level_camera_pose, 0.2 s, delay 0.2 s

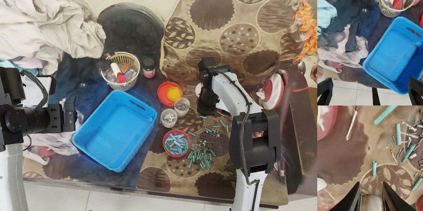R 166 808 384, 0 100 0, -22 0 -98, 29. L -278 542 245, -1 88 48, 100 0 3, 98. Camera 858, -1 89 45, 100 2 0
R541702346500600500478500402029 L431635311499588548600500503098

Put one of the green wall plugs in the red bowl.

R542703345500600498477498403029
